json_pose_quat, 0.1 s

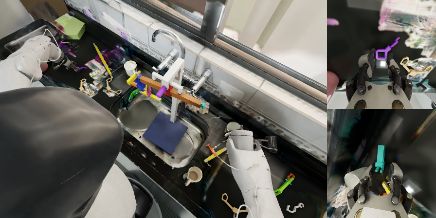R 579 -343 60, 44 -25 -86, -79 -56 -24, 47. L 386 710 27, 29 0 -96, 10 -99 3, 29. Camera 149 -174 931, 35 28 -89, 62 -78 0
{"right": {"position": [0.579, -0.343, 0.060], "rotation": [0.003, 0.845, -0.466, 0.262], "gripper": 0.047}, "left": {"position": [0.386, 0.710, 0.027], "rotation": [0.008, 0.988, 0.051, 0.148], "gripper": 0.029}}

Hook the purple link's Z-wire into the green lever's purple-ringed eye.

{"right": {"gripper": 0.048}, "left": {"position": [0.386, 0.710, 0.052], "rotation": [0.008, 0.987, 0.053, 0.151], "gripper": 0.000}}
